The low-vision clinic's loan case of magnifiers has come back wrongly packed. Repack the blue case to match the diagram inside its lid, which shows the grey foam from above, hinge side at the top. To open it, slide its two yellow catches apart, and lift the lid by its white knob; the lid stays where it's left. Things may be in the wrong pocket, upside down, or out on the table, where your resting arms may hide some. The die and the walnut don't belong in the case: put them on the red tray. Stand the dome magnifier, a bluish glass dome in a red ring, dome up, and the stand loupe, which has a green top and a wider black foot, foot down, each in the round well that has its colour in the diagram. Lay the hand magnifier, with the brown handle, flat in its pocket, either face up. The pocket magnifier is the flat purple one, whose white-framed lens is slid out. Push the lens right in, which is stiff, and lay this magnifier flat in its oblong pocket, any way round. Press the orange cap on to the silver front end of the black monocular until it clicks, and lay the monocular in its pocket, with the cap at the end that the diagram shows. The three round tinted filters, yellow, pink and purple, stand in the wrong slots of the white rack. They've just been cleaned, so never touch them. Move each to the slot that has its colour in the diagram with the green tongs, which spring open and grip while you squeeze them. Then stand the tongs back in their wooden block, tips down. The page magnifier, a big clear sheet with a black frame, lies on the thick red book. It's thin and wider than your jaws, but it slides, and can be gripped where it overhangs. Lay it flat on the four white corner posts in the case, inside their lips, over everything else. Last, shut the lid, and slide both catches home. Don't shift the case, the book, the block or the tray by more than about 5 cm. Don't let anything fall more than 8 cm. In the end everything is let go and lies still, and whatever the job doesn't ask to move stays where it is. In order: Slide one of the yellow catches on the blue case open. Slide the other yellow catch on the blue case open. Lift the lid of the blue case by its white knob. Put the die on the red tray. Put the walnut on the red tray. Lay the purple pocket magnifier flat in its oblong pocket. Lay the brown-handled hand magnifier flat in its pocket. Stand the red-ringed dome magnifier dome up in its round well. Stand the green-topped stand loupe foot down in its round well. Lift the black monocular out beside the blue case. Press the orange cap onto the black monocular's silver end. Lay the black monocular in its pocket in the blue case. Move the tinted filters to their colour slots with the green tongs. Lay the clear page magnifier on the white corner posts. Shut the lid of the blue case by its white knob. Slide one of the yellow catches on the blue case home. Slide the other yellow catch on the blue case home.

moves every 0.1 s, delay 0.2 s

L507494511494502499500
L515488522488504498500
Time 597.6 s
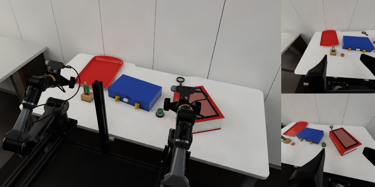C539 R549679452512548587599499486100 L409676493520547586597504475100

L527485535482506497500
L537485543481507497500
L547495548480506499500
L555503549481506501500
L562514544482505502500
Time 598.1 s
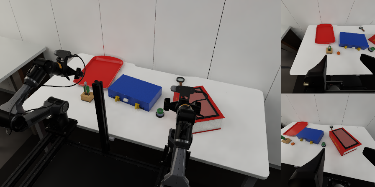C539 R549679452512548587599499486100 L419673506527568568594495467100

L565521541484505504500
L567531532485505504500
L567537527486505505500
L565544518488505506500
L564548512489504506500
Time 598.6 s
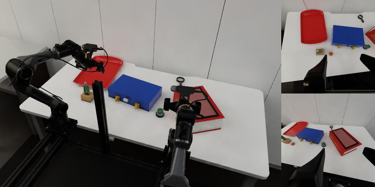C539 R549679452512548587599499486100 L445685522525586544592493461100

L561552505491504506500
L558555500491504507500
L552557494492504507500
L547556490493504507500
L536546489496503505500
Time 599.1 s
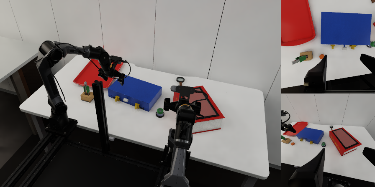C539 R549679452512548587599499486100 L469708524516595527590497457100

L527535491497502504500
L517518495
L510507499
L506500500
L505499501
